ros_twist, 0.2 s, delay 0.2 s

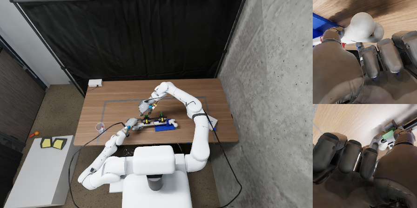R 499 72 178, 25 -5 -97, 6 -100 6, 40, tips -65 -137 233, -61 -187 234, -30 -144 134, -9 -147 131, 10 -154 123. L 453 110 61, 11 -57 -82, 99 6 9, 25, tips -60 151 223, -61 188 225, -30 153 127, -9 155 123, 10 161 115. Camera -190 -2 1392, 54 -2 -84, -5 -100 -1

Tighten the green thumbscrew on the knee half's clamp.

right_twist: {linear: {x: -0.002, y: 0.004, z: 0.000}, angular: {x: 0.00, y: 0.00, z: 0.00}}
right_gripper: {position: 0.043}
right_thumb: {thumb_x: 0.000, thumb_y: 0.000, thumb_z: 0.000}
right_index: {index_x: 0.000, index_y: 0.000, index_z: 0.000}
right_middle: {middle_x: 0.000, middle_y: 0.000, middle_z: 0.000}
right_ring: {ring_x: 0.000, ring_y: 0.000, ring_z: 0.000}
right_little: {little_x: 0.000, little_y: 0.000, little_z: 0.000}
left_twist: {linear: {x: 0.000, y: -0.002, z: 0.000}, angular: {x: 0.00, y: 0.00, z: 0.00}}
left_gripper: {position: 0.000}
left_thumb: {thumb_x: 0.000, thumb_y: 0.000, thumb_z: 0.000}
left_index: {index_x: 0.000, index_y: 0.000, index_z: 0.000}
left_middle: {middle_x: 0.000, middle_y: 0.000, middle_z: 0.000}
left_ring: {ring_x: 0.000, ring_y: 0.000, ring_z: 0.000}
left_little: {little_x: 0.000, little_y: 0.000, little_z: 0.000}
